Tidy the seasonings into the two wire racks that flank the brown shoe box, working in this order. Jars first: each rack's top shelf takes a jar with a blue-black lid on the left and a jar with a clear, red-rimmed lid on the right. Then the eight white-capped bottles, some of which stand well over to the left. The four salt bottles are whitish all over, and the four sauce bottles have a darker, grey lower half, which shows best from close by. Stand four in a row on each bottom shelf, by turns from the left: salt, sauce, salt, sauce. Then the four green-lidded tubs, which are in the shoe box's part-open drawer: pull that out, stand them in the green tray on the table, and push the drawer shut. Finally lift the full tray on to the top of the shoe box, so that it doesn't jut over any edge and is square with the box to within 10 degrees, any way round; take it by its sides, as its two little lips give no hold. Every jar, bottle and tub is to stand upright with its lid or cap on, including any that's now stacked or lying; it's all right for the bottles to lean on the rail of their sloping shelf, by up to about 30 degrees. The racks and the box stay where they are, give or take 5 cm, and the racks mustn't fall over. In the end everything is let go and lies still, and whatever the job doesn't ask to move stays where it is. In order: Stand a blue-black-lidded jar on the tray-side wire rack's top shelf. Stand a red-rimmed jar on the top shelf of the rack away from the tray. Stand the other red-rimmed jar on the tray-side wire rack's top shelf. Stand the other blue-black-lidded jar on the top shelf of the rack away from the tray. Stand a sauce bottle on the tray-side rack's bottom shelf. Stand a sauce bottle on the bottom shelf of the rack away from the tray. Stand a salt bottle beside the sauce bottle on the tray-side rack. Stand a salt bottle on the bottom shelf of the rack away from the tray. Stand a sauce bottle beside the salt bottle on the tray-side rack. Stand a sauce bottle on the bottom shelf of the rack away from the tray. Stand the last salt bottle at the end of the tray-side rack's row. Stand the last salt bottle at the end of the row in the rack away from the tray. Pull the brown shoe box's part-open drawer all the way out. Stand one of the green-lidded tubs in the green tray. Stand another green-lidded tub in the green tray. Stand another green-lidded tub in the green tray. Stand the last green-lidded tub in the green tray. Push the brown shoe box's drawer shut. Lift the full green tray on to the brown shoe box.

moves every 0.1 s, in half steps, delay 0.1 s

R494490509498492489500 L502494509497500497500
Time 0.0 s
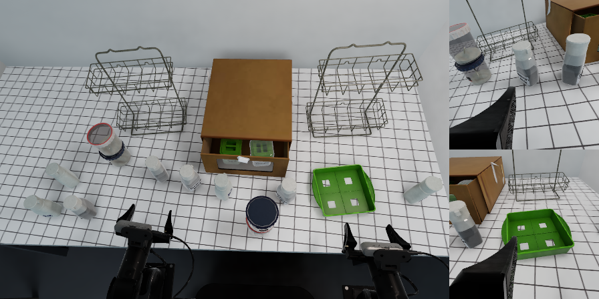C563 R578698289503535594600506495100 L430700305506534594597520486100

R489480520499482479500 L505488515493498496500
R466462541502468474500 L508472537490496491500
R446444561506460475500 L510456554488494489500
R417438563510454486500 L503446575489490485500
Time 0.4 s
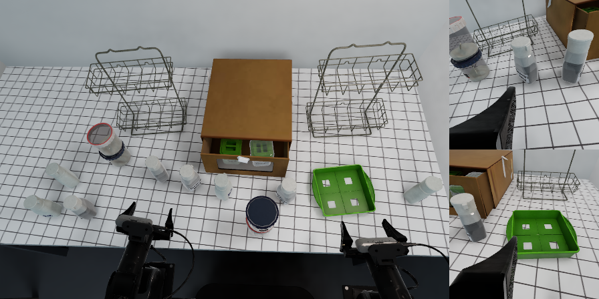C563 R573695294492539592599496510100 L431699309505542591597518486100

R398440558513452497500 L496444587488484483500
R371450531511444505500 L466448601493474484500
R354458509510440509500 L439452609499466485500
R348464483505436512500 L406456609507458487500
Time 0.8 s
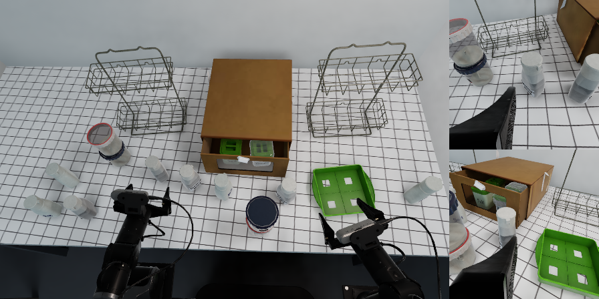C563 R553688299463535586591494541100 L426692323497549587599511498100

R350468466503438513500 L386456607512456491500
R370472457501446513500 L374458600516458492500
R387476455502452511500 L369460594520460492500
R414478463503462507500 L382464581520466494500
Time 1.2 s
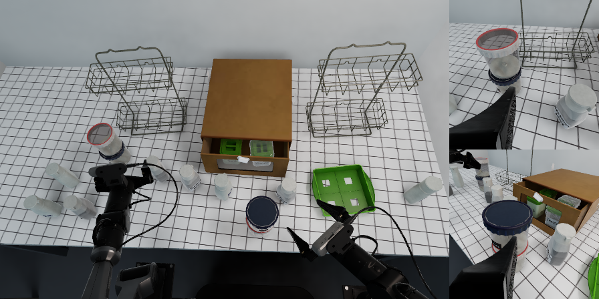C563 R531685292435533569573500569100 L407687339476545586597506524100

R431480469503470507500 L395468570519474496500
R459484484503482505500 L417472554517480498500
R477488494503490505500 L435476542515484497500
R488490499 L463484528511492498500
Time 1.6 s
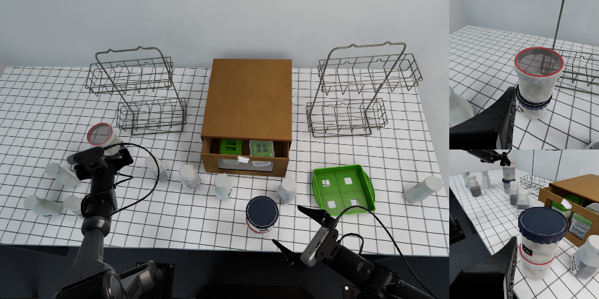C563 R524684288427532561564501577100 L392685348466540585593502536100

R491490502 L480488516506496499500
R493492503 L491490510
R495492503 L496490509
R497492503 L496492507
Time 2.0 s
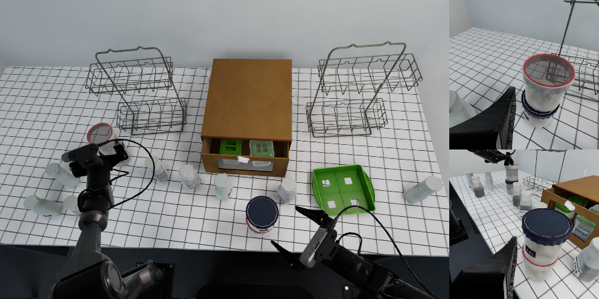C563 R523683288426531560563501578100 L390684349465539585593501538100

R499494504 L496494507
L497494505
L499496504
L500496502
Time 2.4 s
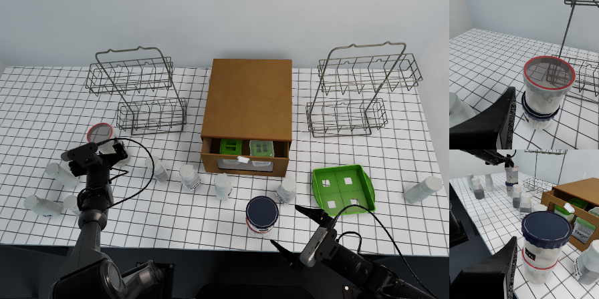C563 R522683288426530560563500578100 L389684350464538585592501538100

hold
hold
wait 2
R483508510 L493510519
R468516521 L487520538
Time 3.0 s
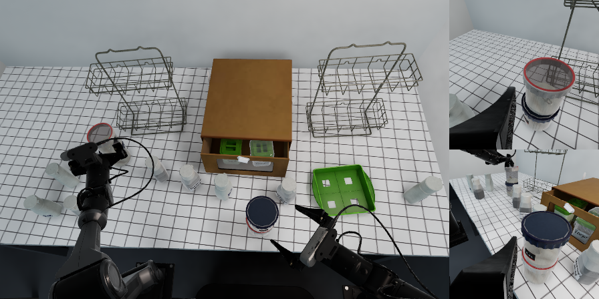C563 R522683289426530560563500578100 L389684351465538586592501538100

R453520532 L481528553
R449522535 L480532559
R448522537 L480530559
R450522536 L482528557
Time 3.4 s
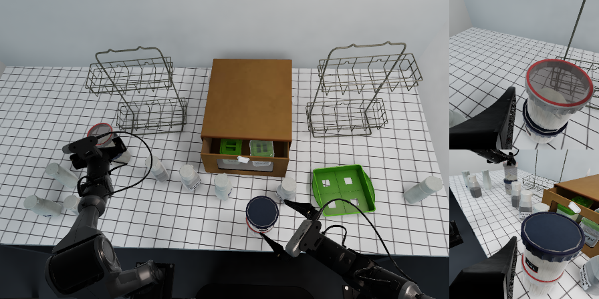C563 R514689295427532560563500577100 L385689360464538585592500539100

R453518532 L486522550
R459516527 L490518543
R474508516 L496512526
R486504505 L501504513
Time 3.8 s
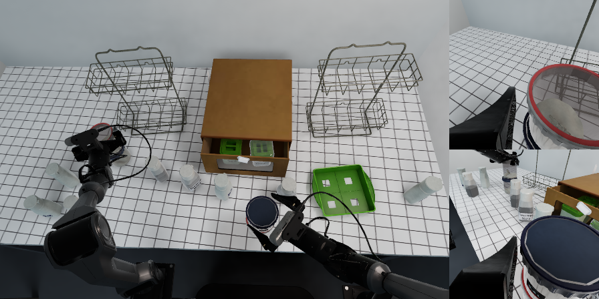C563 R508692300427531560563500577100 L382693367464538585592500539100

R494500499 L505500505
R497500497 L505498503
R497498497 L505498503
R499498496 L505500503
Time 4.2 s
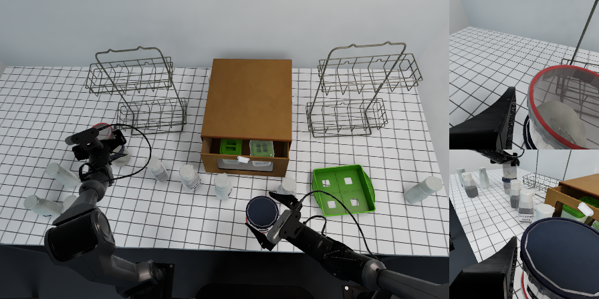C563 R507692301426531560563500578100 L382693367464538585592500539100

R499500498500498500460 L504500501502500500460
R500500498500498500460 L502500500502500500460
R502500499500500500460 L502500500502500500460
R500500498500500500460 L502502499500500500460
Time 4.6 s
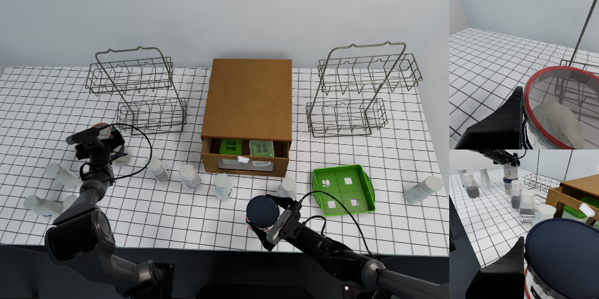C563 R507692300426531560563500578084 L382693368464537586592501539085

R500500498500500500460 L500502498500500500460
R502500500500500500460 L500502498500500500460
hold
hold
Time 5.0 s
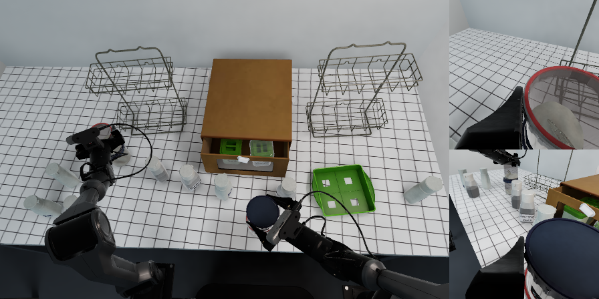C563 R507692300426531560563500578084 L382693368464537586592501539085

R500478498 L500478498
R502454500 L502454499
R508422516502506499490 L510418500500502502490
R515398532504510501490 L519384505501506504490
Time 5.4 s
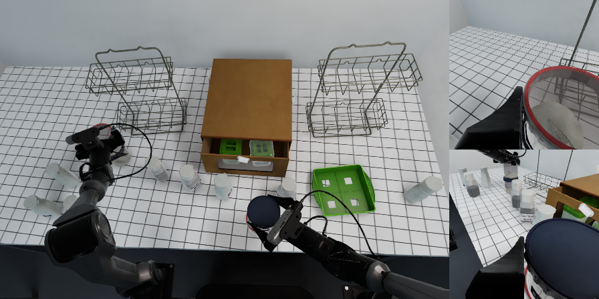C563 R507687300426533559563500578084 L383691367464540584592501539085

R538384565505522497490 L538348511504512509490
R557380590503532495490 L556330513503516513490
R570386605504536493490 L571328513503518515490
R578394613501540494490 L579330513503520515490
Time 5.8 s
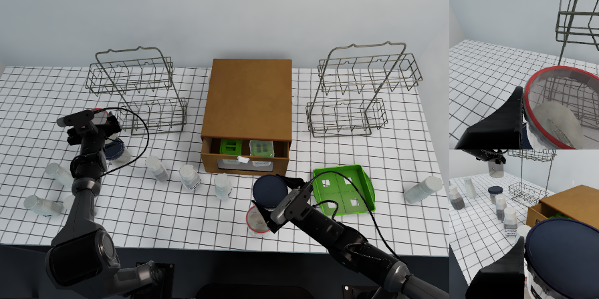C563 R514670313437533570574497568084 L391668370469538587595505531085

R583400616503540495490 L584340518503522515490
R585408619501540494490 L589346523501524513490
R586414621501538494490 L583368530504522509490
R588416622501536494490 L576388536505520505490
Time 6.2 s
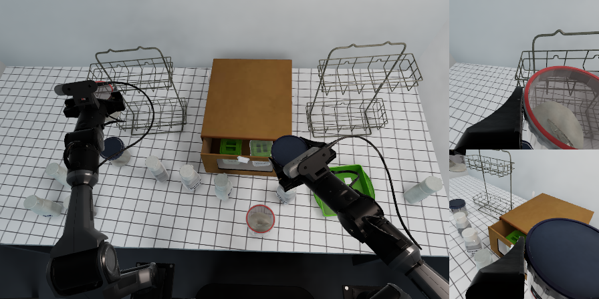C563 R528654333455534583587495549084 L405644375479535591598512518085

R591418620503534495490 L558428540501516502490
R591418620505534497490 L545452537500512500490
R591420618506532499490 L524470520500506500490
R593422619506530501490 L511478507
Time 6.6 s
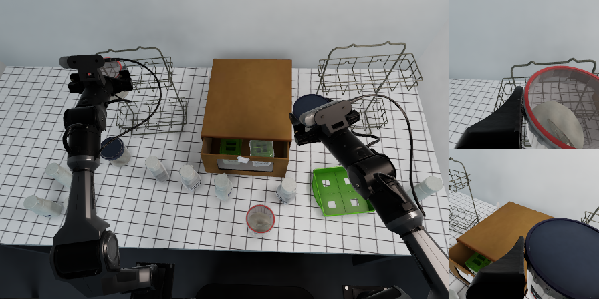C563 R542642353473534590595492531084 L413636382486535593599512511085

R598428618508528502490 L502480499
R598434616508526502490 L500480498
R588450605507522504490 L500480498
R579464593507518506490 L500480498
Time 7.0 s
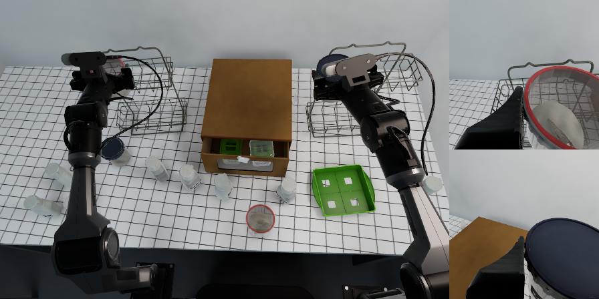C563 R557633374487531594598492516084 L414636383486535592599512510085

R562480570507514506490 L499484498
R549490553505510505490 L499490498
R530490530503506503490 L499494498
R516486512 L499496498
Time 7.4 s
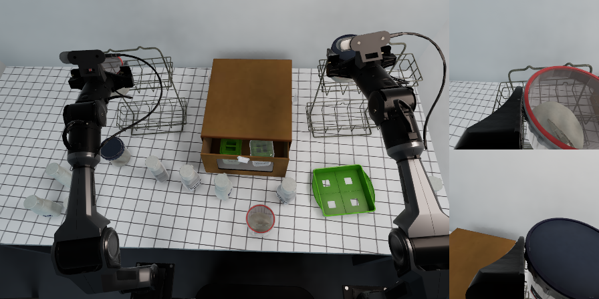C563 R566634384492530595599494510084 L414635383486535593599512510085

R508480502 L499496498
R505478497
R505480497
R505480497
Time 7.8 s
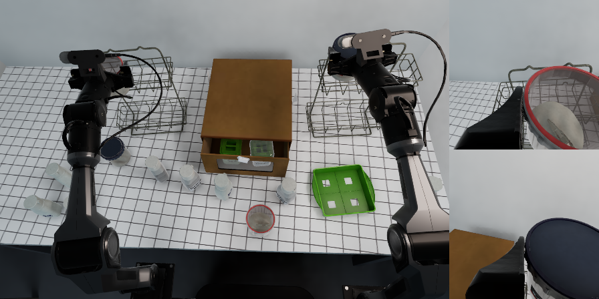C563 R566634385493530595599494510084 L414634383486535593599512510085

R505482497
R504486499
R502492499
R500496498
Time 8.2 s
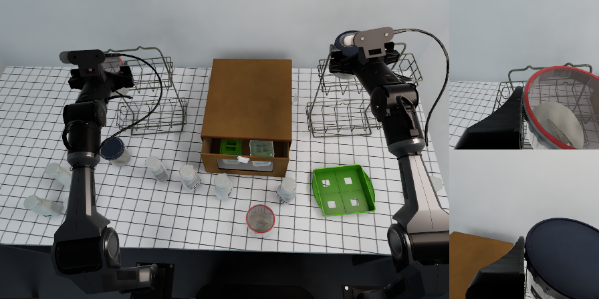C563 R567632385493528596599494509084 L414634383486535593599512510085

hold
hold
R513518515501502502490 L518492521502504499490
R526536531501506506490 L533486545503508495490
R528564537498508508490 L556492577504514491490
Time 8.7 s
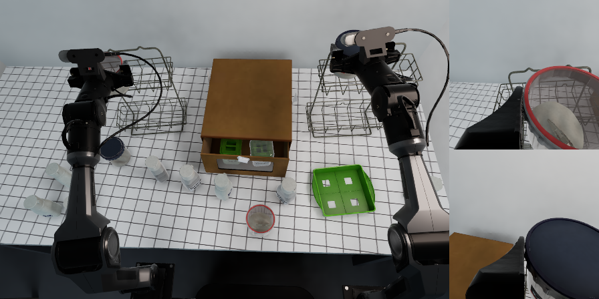C563 R568632386493527596600496508084 L415631385487532594599512510085

R526590539494508507490 L571510599501518488490
R516588528494504507490 L568542594495516486490
R508572518 L561566580491514486490
R504552509 L542586557489508487490
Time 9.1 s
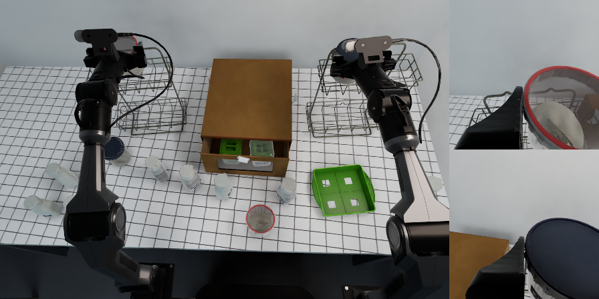C563 R571644390495531595600499505084 L424632397496531595600507502085

R501540506 L531592542489506487490
R501526504 L518578527494502490490
R501512504 L510568517496502493490
R499504504 L507558512
